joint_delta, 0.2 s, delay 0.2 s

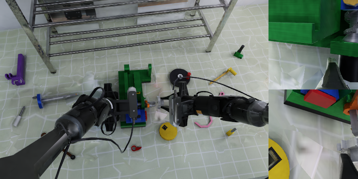R joints 16 107 -46 -69 -30 -4, 370 -85 44, 49 60 -63, 82 -7 57, 23. L joints -29 105 -64 3 23 62, 377 84 48, 41 -20 -89, -90 7 -43, 40. Camera 92 59 676, 47 -7 -88, -14 -99 0

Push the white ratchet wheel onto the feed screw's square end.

R500500500500500500477 L503501498497503494499
